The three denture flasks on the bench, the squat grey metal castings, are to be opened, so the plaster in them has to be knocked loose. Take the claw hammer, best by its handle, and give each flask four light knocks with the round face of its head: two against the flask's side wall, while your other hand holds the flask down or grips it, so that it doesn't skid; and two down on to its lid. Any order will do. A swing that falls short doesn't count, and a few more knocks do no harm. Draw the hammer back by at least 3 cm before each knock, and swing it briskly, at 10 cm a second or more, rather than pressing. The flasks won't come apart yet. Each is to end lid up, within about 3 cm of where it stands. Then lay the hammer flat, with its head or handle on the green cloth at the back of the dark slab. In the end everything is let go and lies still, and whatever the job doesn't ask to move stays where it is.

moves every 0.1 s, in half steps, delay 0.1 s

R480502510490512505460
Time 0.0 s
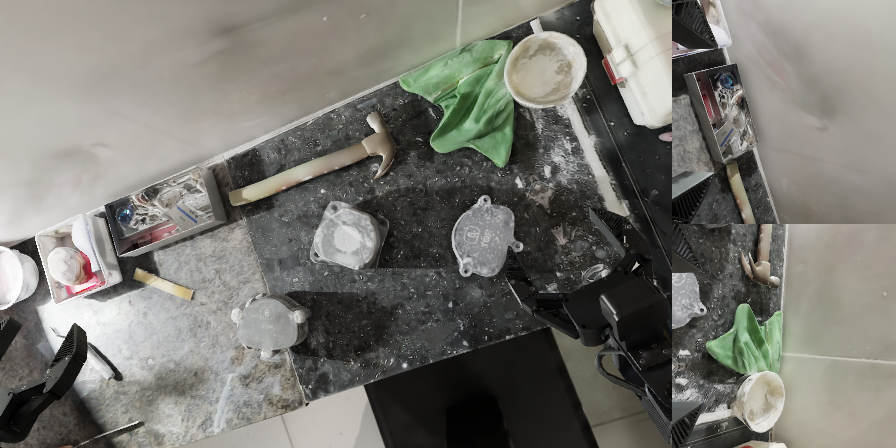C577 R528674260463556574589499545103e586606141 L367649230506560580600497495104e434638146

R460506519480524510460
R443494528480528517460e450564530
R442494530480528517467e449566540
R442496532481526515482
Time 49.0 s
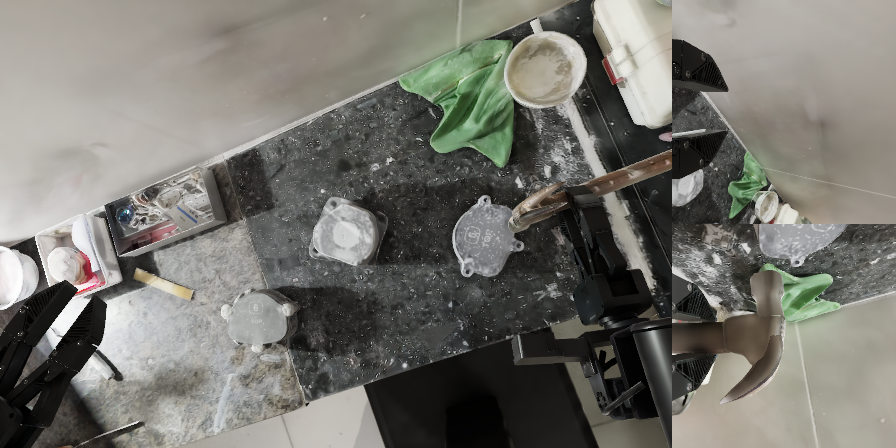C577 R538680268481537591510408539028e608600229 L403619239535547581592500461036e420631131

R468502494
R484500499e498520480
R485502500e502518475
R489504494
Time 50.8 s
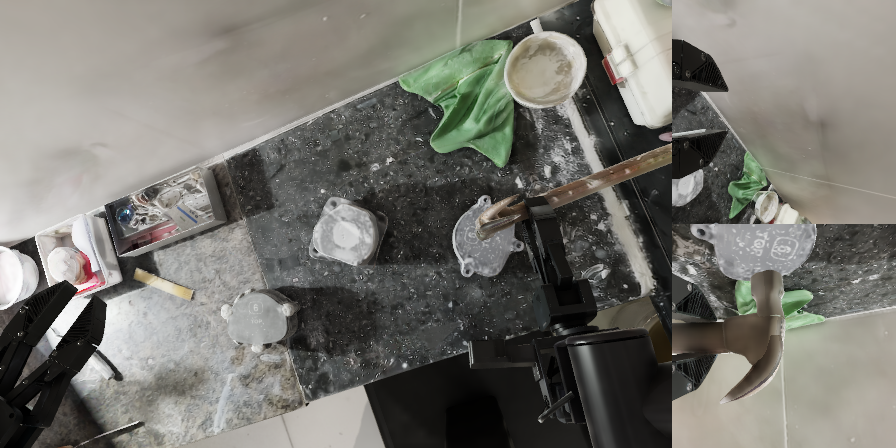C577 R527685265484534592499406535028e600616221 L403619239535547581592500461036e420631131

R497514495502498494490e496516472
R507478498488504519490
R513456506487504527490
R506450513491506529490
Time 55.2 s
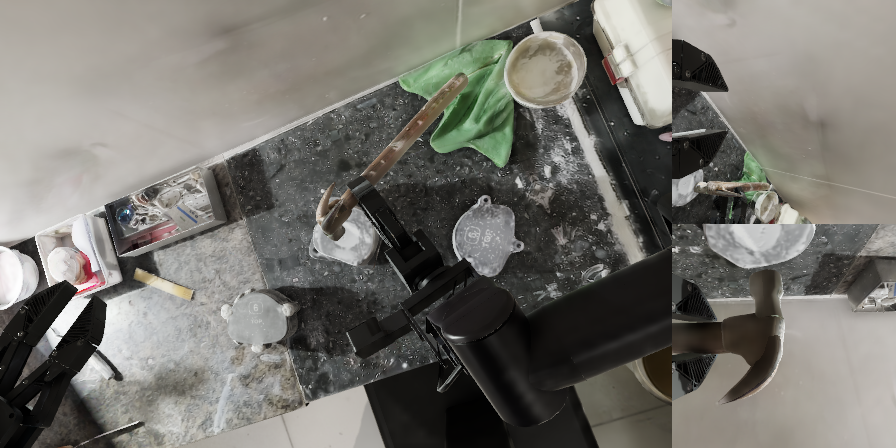C577 R467676272442535574492408537028e570615246 L403619239535547581592500461036e420631131

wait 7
R505520497509498490490
R509538497519496481490
R507552490524496478490
R502552488526496479490
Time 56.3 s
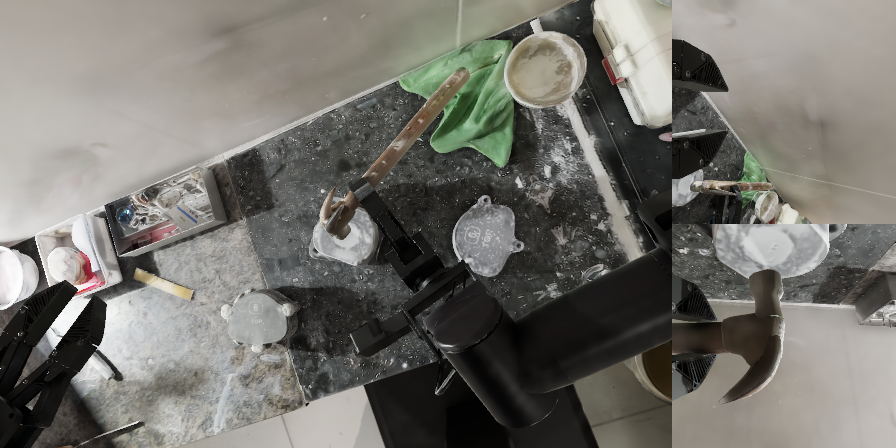C577 R468681272443532576484405528028e567617245 L403619239535547581592500461036e420631131

R501516492504498495490
R504476501484502512490
R509456511477504518490
R501446517479506520490
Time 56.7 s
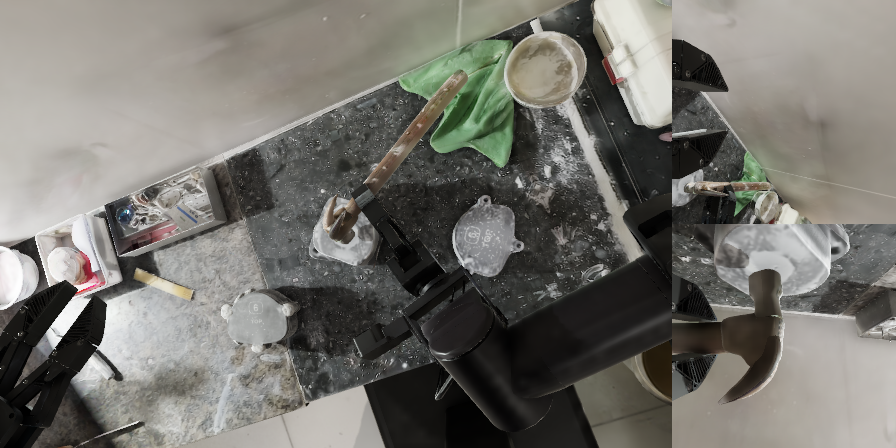C577 R468682271443533575483406529028e565618244 L403619239535547581592500461036e420631131

R502488507496502505490
R502524501514498488490
R504552487522496478490
R499554483524496478490
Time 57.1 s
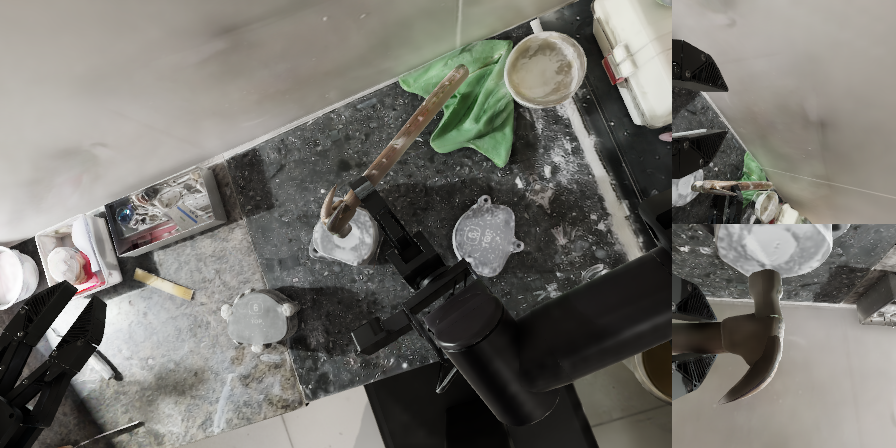C577 R468681273443532576483405528028e567617245 L403619239535547581592500461036e420631131

R501514492504500495490
R504474501481502513490
R503444505477502518490
R492422504481502519490
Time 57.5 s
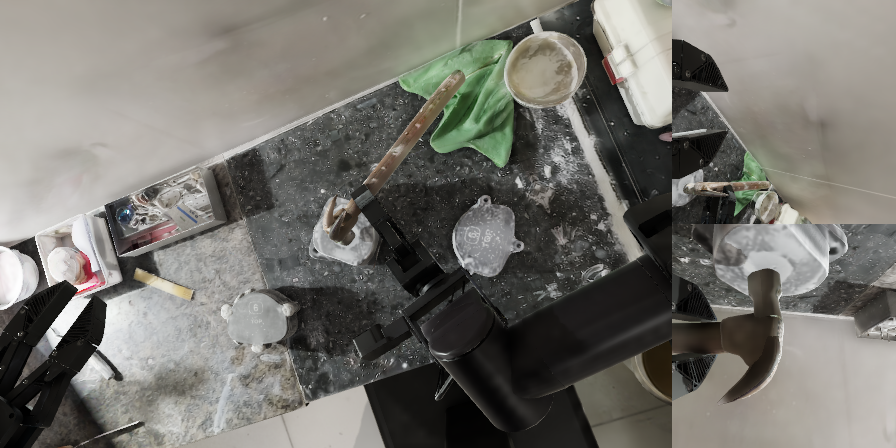C577 R468682271443534575483406529028e566618245 L403619239535547581592500461036e420631131

R471446485488496513490
R460472475494490506490
R454496466497486503490
R452502466497486501490
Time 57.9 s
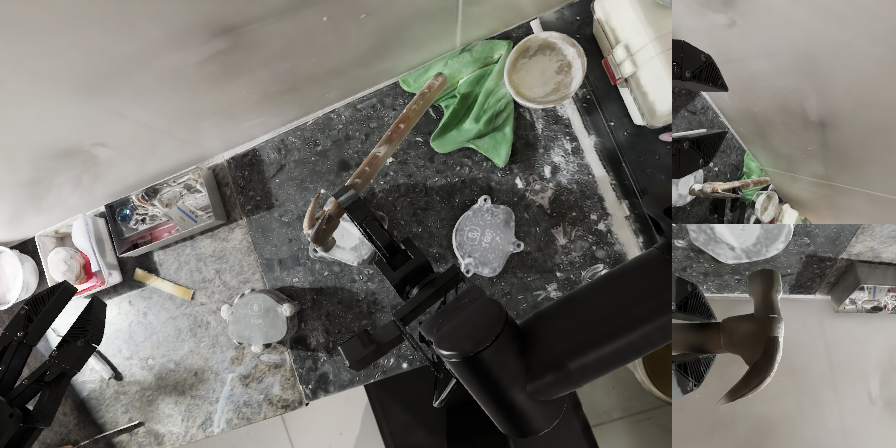C577 R462673268437535570489407536028e567614248 L403619239535547581592500461036e420631131

R453506468500486500490
R453504468502486501490
R454508466501486498490
R452508466500486500490
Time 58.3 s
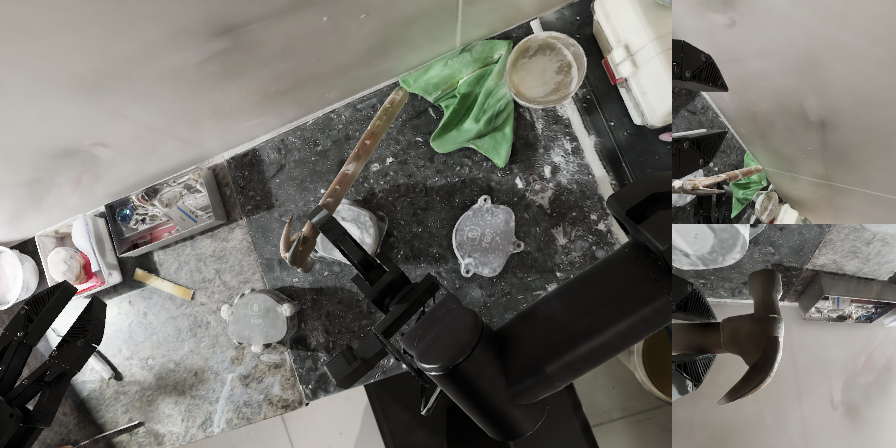C577 R452674261430535563485408535028e561614249 L403619239535547581592500461036e420631131

R452506468502486501490
R453508468502486501490
R453508468500486500490
R453506468501486498490
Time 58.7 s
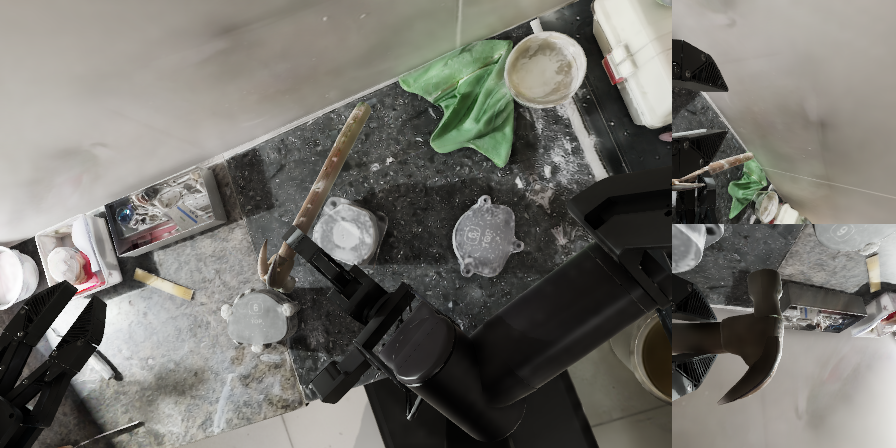C577 R442676254424535555482407533028e553614250 L403619239535547581592500461036e420631131

R453506468503486499490
R452506468502486501490e473504493
R453508468500486500490e477506493
R457510465498486499490
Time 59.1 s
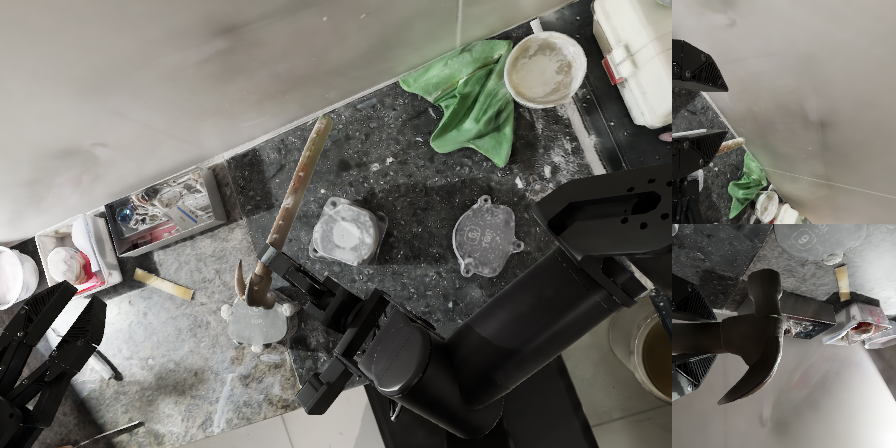C577 R432677247419534548478407530028e546613250 L403619239535547581592500461036e420631131

R460510468500488500490
R464504476502490501490
R473504481500492500490
R485502489
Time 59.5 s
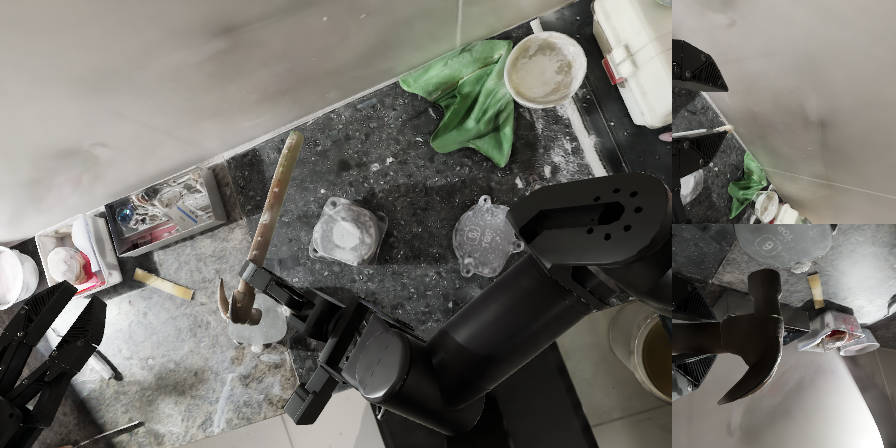C577 R425678241415535540476407528028e541614249 L403619239535547581592500461036e420631131

R487502494500496500490e502510492
R486504491500496500490e503512490
R488506490500498500490
R488504490500496500490
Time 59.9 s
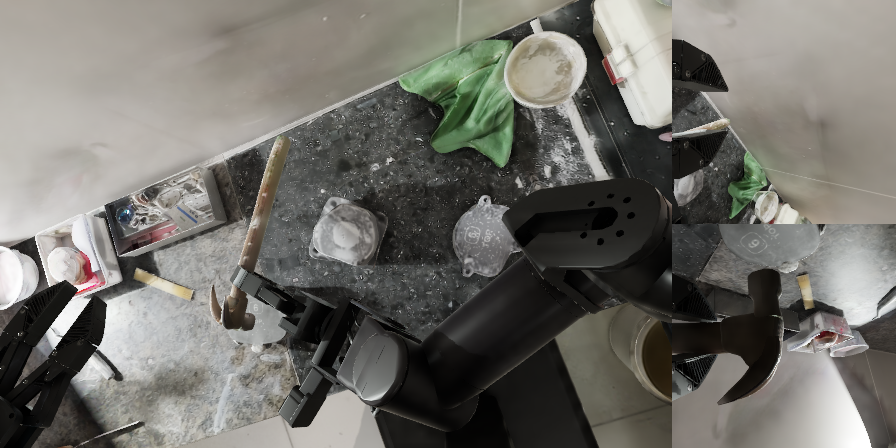C577 R422679240414534538475407527028e540614248 L403619239535547581592500461036e420631131

R487502488
R488504492500496500490
R488502492e503510490
R493500496e507514490
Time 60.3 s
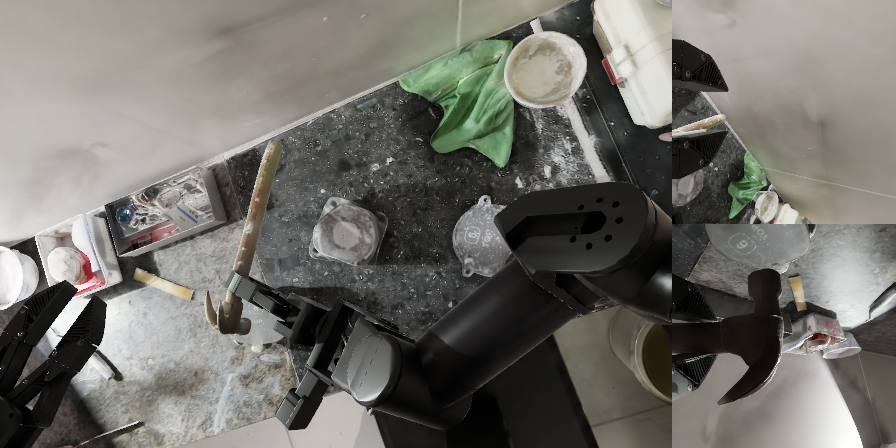C577 R419679238413534535474407526028e539615247 L403619239535547581592500461036e420631131

R501504498
R503504499
hold
hold
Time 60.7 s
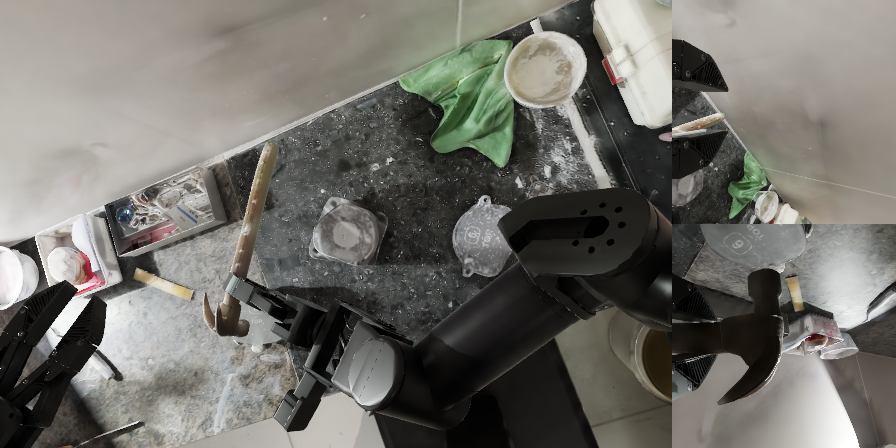C577 R418679237413534535474407526028e539616246 L403619239535547581592500461036e420631131

hold
R503520499512498495490
R505538497525496493490
R506554489532496493490
R505556483533496494490e477534453
R504518489505498497490e509520480
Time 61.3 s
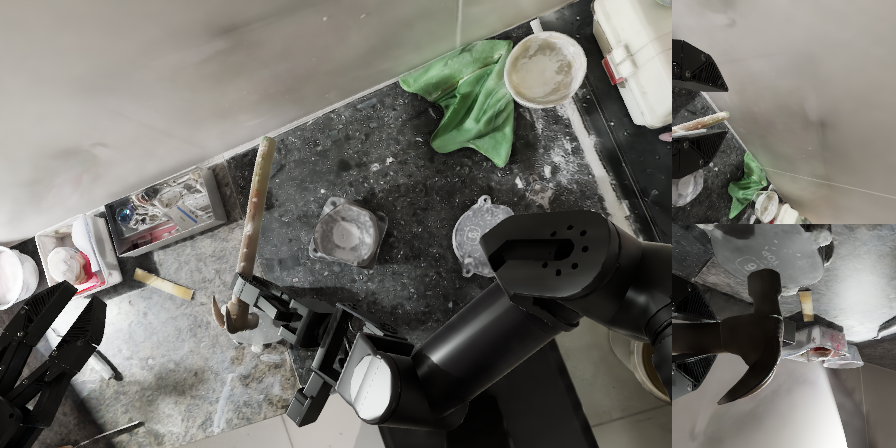C577 R419686237413530539471405508028e535618243 L403619239535547581592500461036e420631131

R503482497477502501490
R498454512471506505490
R493444515472506508490
R498484506495500503490e519506500
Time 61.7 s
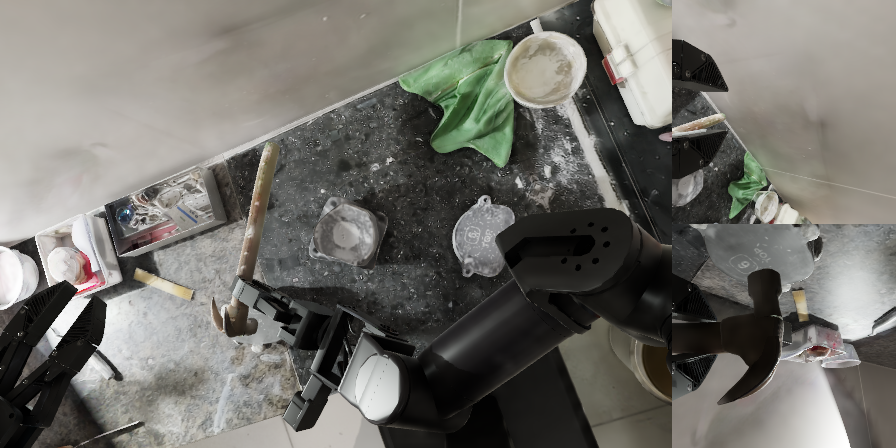C577 R419683236413534536472406520028e538620242 L403619239535547581592500461036e420631131

R502524501520498498490e497518478
R510560488526498491490
R506560481530494491490
R501510492505498497490
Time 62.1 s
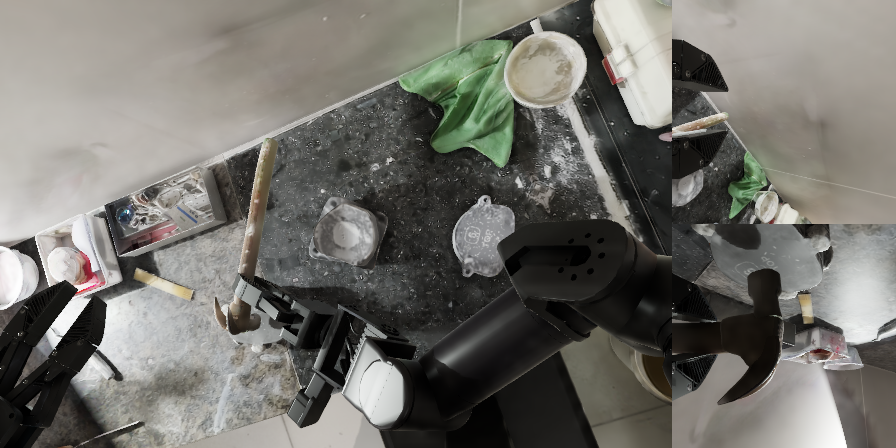C577 R419687237413531539470405508028e539622240 L403619239535547581592500461036e420631131

R499472502478502503490e535500509
R499438508477504505490e544494520
R501420511484506505490
R513424506481510500490
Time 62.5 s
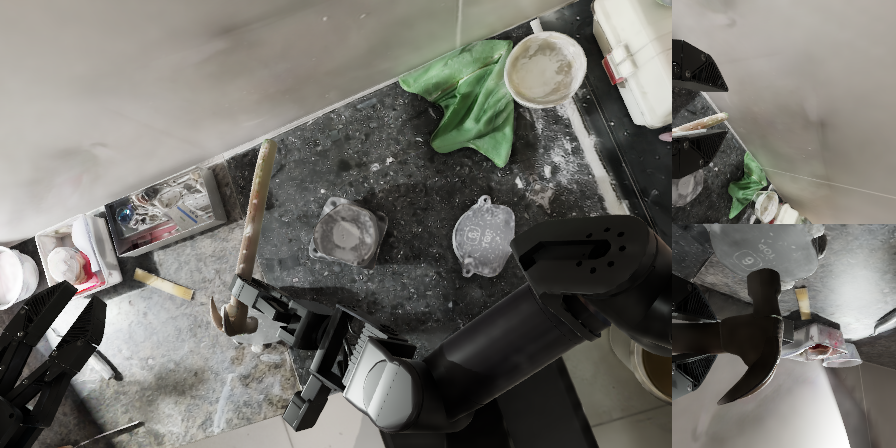C577 R419681236413534537471406517028e542622241 L403619239535547581592500461036e420631131

R528432517480516496490
R519460512489510496490
R504484501
Re506506496
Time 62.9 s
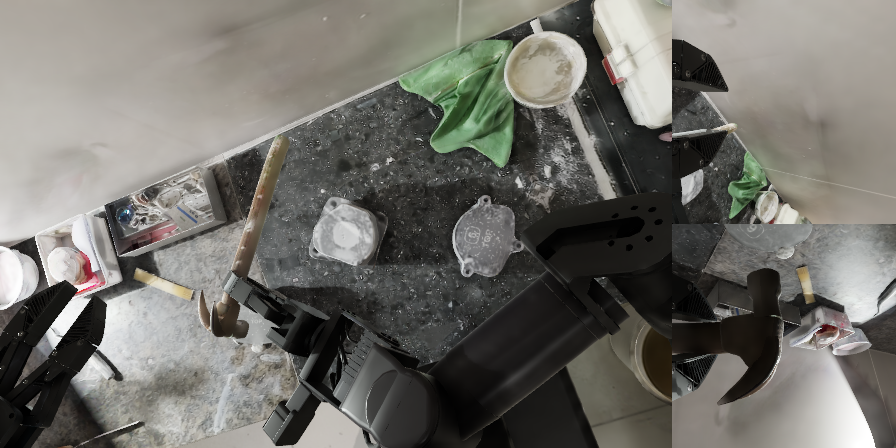C577 R423670238417539540471409529028e545619244 L403619239535547581592500461036e420631131

Re506506494
hold
hold
hold
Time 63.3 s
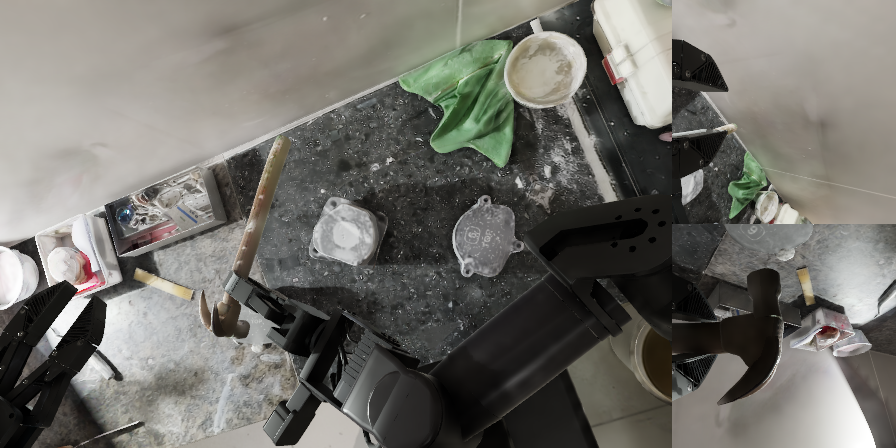C577 R423670238417539540471409529028e546619244 L403619239535547581592500461036e420631131

hold
R518500508492500487490
R540500519481498473490
R547488532482500471490
R543484535484502472490
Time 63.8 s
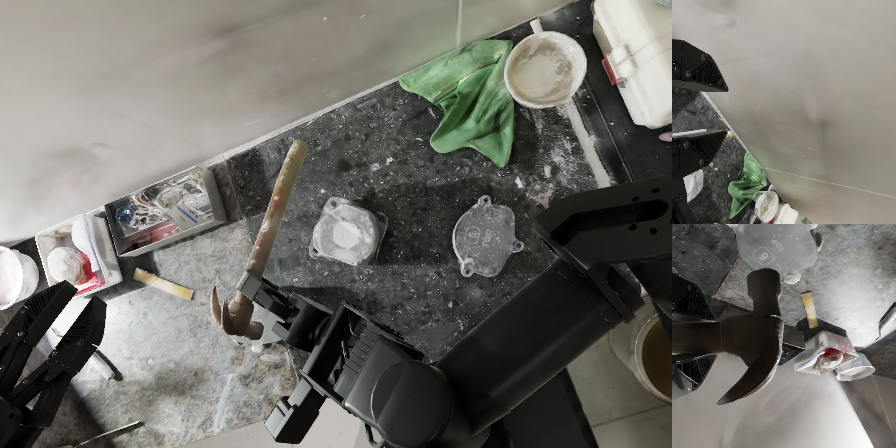C577 R429672239423554535458417537028e548615248 L403619239535547581592500461036e420631131

R544488527484502472490
R545486529483502474490
R545488531485502474490
R544488533485504474490
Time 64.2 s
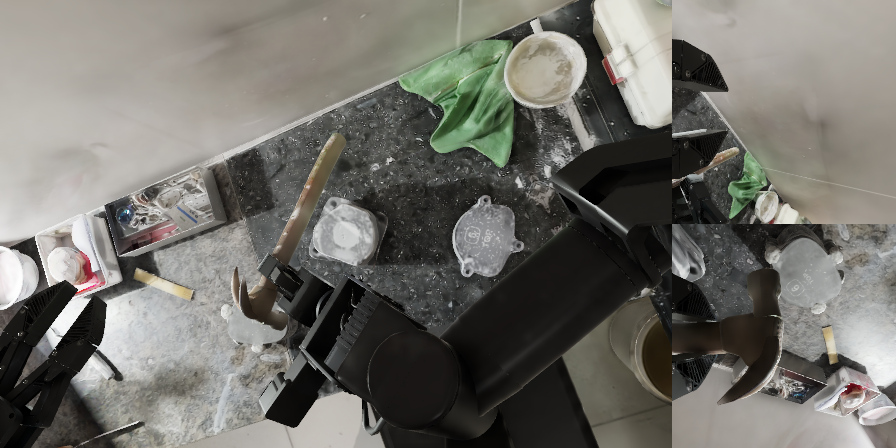C577 R439672244438573527442434548028e550606256 L403619239535547581592500461036e420631131

R545490529485506476490
R545488531488506479490e516472516
R547492530486510479490
R547494530486514479490
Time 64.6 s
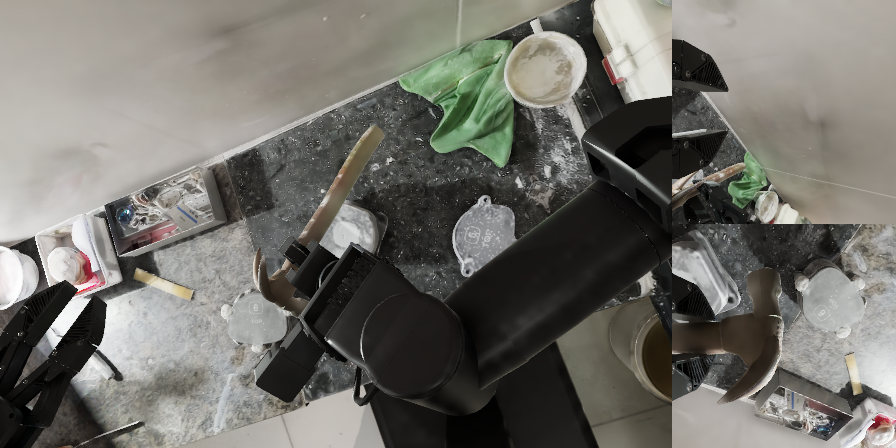C577 R449671248453586519434451557028e552599260 L403619239535547581592500461036e420631131

R547492530485518481490
R547492530485522481490
R548496528485526482490
R546496527484528484490
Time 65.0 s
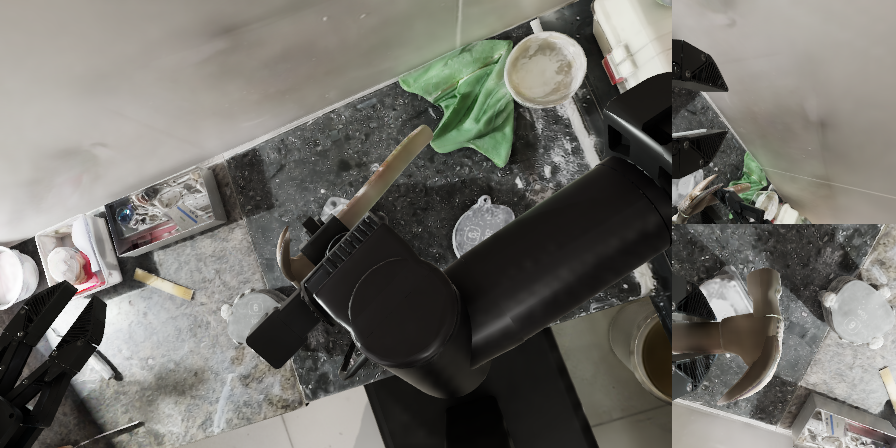C577 R459670254469594515436468570028e553596262 L403619239535547581592500461036e420631131

R547500523484528484490
R551502525483528486490
R550506522483528486490
R552508523485530487490
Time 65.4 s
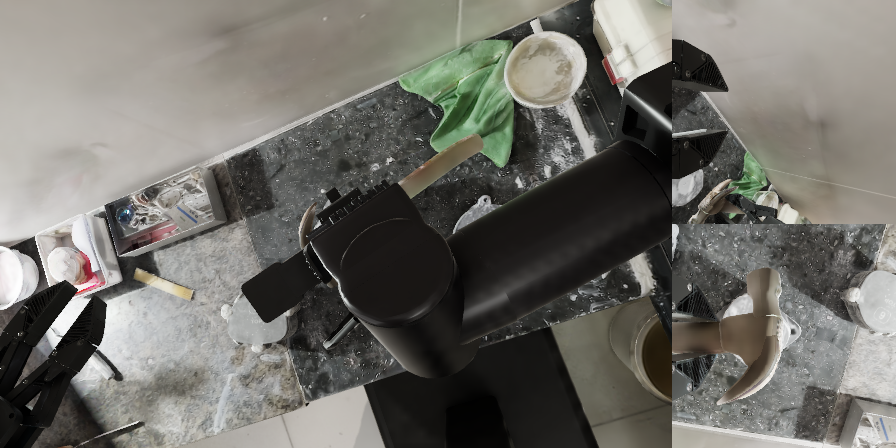C577 R469670259481598509449482584028e554596262 L403619239535547581592500461036e420631131

R550510522486530485490
R550512520486532485490
R548510528488534484490
R551502537489540482490e481426527
